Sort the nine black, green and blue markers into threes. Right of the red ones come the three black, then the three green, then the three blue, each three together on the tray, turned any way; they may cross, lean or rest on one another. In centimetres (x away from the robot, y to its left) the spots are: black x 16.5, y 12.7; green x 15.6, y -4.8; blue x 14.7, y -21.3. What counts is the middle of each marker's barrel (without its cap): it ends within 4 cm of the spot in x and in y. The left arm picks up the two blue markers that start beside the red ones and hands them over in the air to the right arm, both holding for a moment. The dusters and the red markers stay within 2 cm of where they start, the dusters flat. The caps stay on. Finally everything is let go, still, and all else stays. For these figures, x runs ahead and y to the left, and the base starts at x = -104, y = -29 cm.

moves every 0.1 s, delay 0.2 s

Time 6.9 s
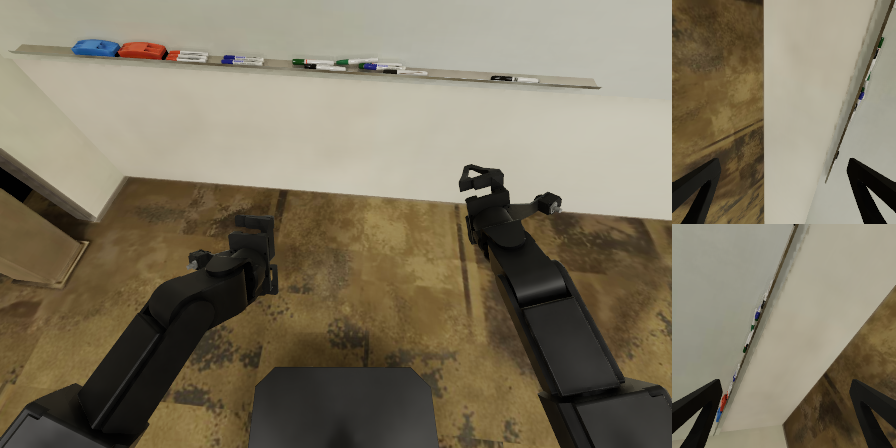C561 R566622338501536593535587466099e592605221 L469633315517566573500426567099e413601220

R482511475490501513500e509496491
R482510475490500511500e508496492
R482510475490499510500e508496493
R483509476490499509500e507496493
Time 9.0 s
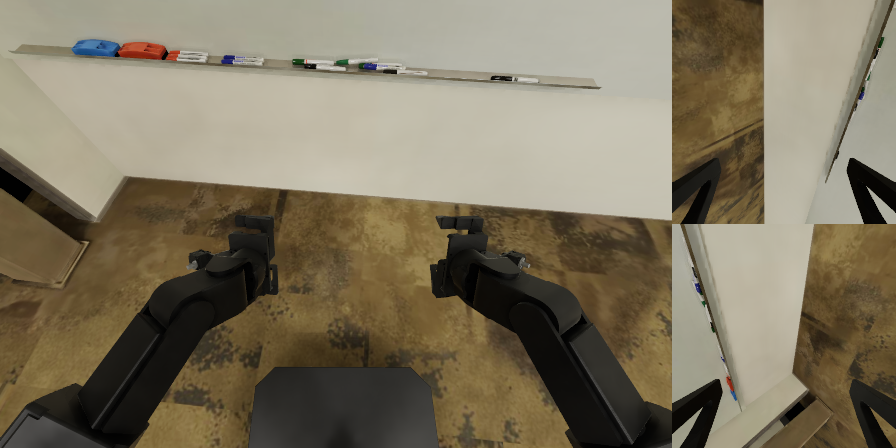C561 R549633314483565574500575434099e597602216 L469633315517566573500426567099e413601221

B505501500
B510501499
B515502499
B519502499
B521503499
B521503499
B521503499
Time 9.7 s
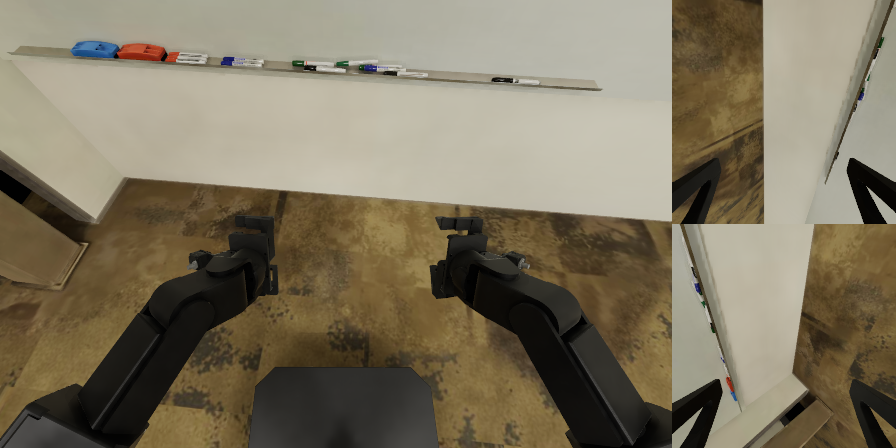C560 R549630317483565574499575434099e597599218 L470631318517566573500426567099e413598224

B520503498
B520503498
B520503498
B520503498
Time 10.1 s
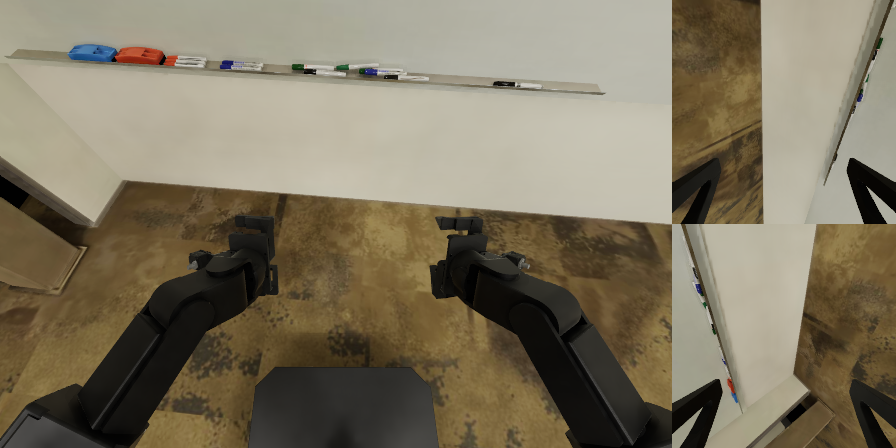C560 R547631317483565574500575434099e596600218 L467631317517566573500426567099e411599223

B521503498
B521503498
B521503498
B521504499
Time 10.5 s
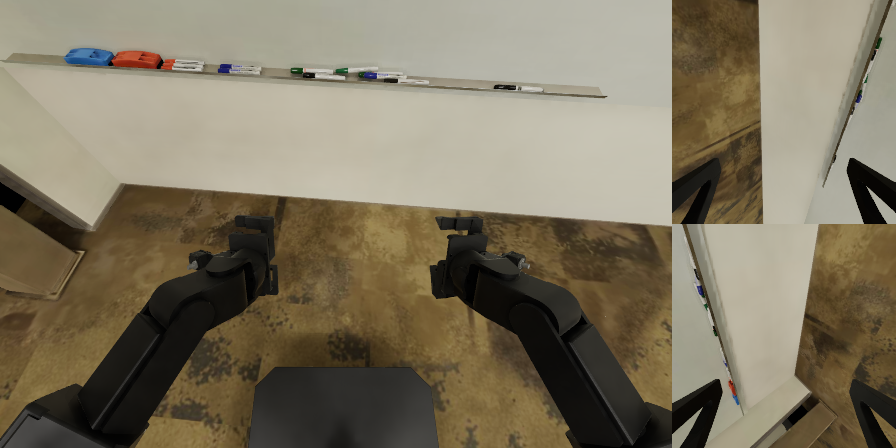C560 R549626316483565574499575434099e598595216 L470626316517566573500426567099e413594222

B520504499
B520504498
B520503498
B520503498
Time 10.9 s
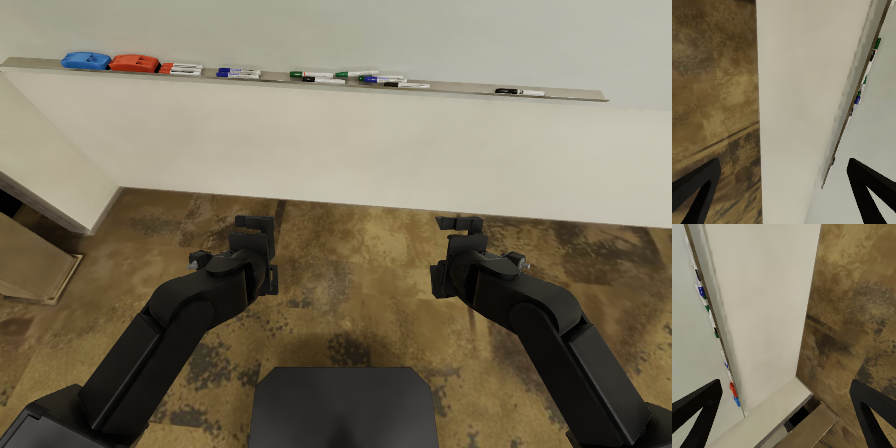C560 R551631315483565574499575434099e599600216 L471631316517566573500426567099e414599222

B521503498
B521503498
B521503498
B521503499
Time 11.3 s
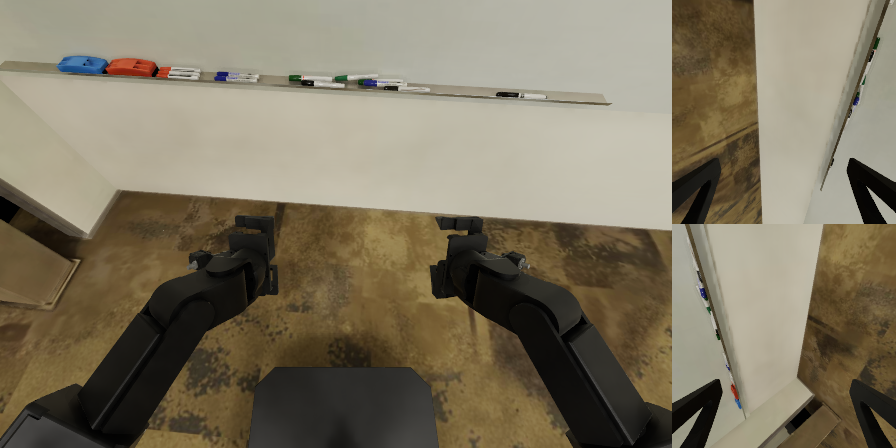C560 R545629319483565574499575434099e593598220 L465630320517566573500426567099e408597226

B520503499
B520503498
B520503498
B520504498
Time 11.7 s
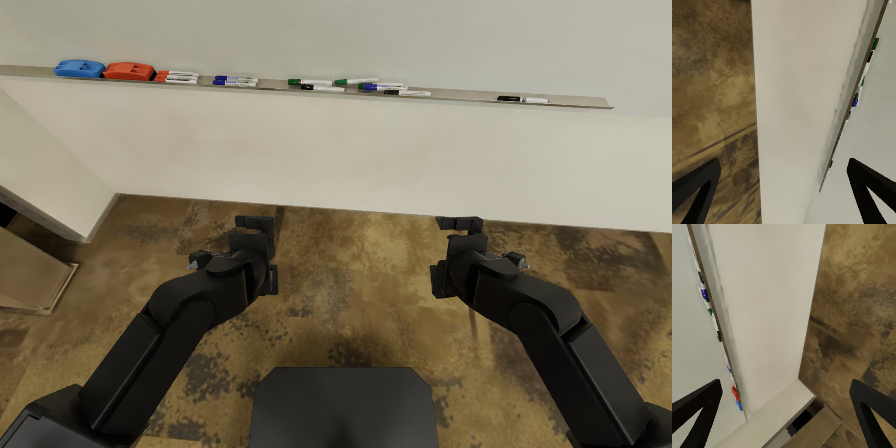C560 R550628315483565574499575434099e598597216 L470629316517566573500426567099e414596222

B520504498
B520504498
B521503498
B521503499
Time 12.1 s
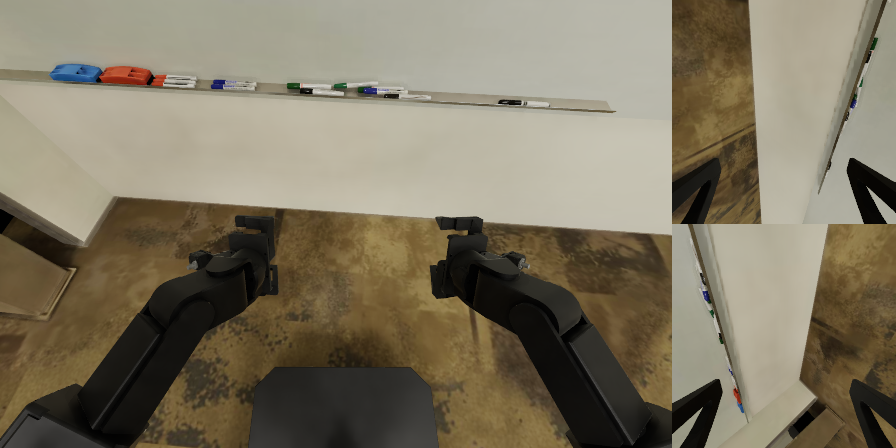C560 R548632317483565574500575434099e597601218 L469632317517566573500426567099e412600223

B521503499
B521503498
B520503498
B520503498
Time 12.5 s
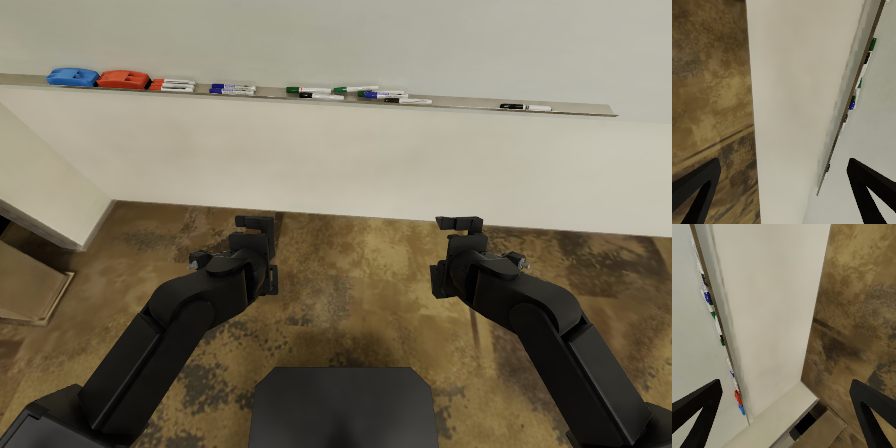C559 R548629318483565574499575434099e596599219 L468630319517566573500426567099e412598225

B520503498
B520503498
B521503498
B521504498
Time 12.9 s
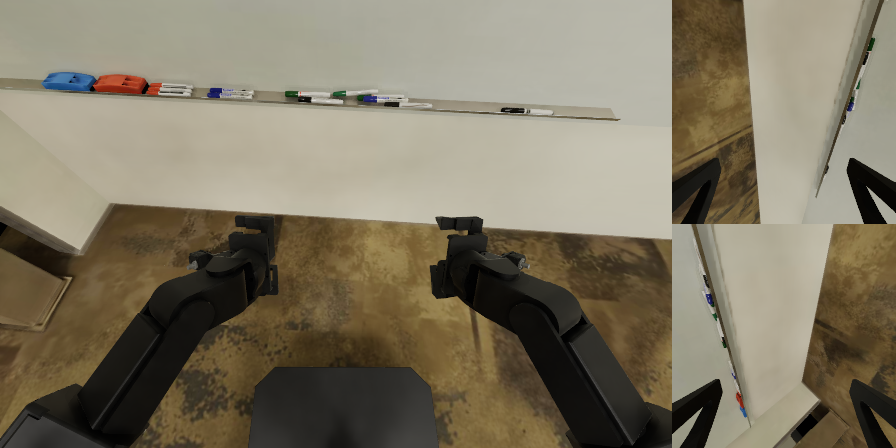C561 R550628318482565574501575434099e600597220 L470628317516566574499426567099e415596223

B521504499
B521504498
B520503498
B520503498
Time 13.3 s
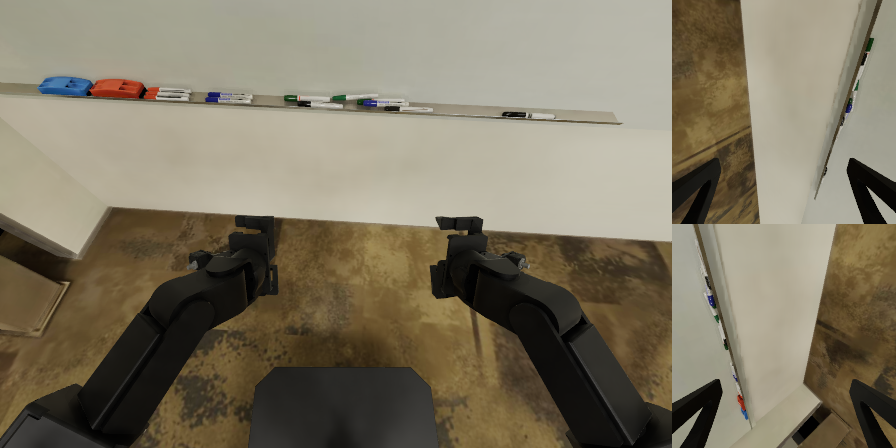C561 R546631314484565574499575434099e593600214 L466632315518566573501426567099e409599221

B520503498
B520503499
B520503499
B521503498
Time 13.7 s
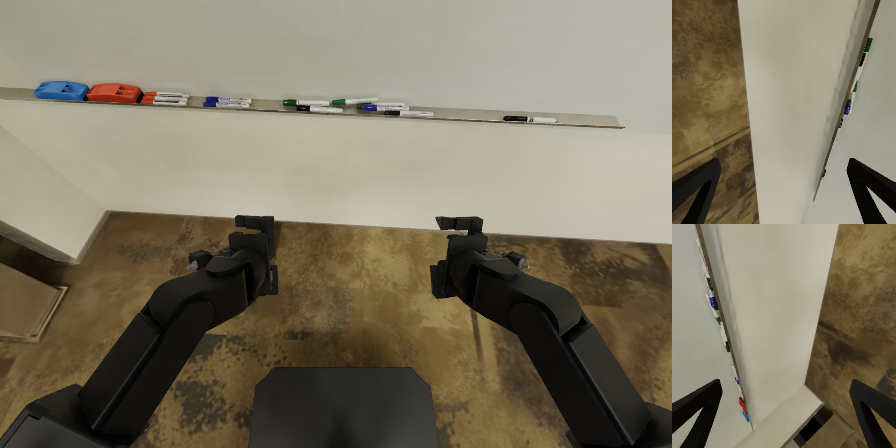C560 R549631316483565574499575434099e597600217 L469632317517566573500426567099e413599223

B521503498
B521503498
B521504498
B520504498
